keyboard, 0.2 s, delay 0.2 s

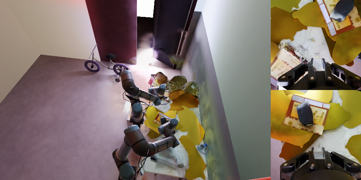R 345 1565 550, -4 100 -1, 96 4 -28, 35. L 295 1574 966, -2 100 0, -82 -2 -57, 37. Camera 1626, 0 81 59, 100 0 0

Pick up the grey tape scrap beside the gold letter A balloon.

R> x15 L> x1
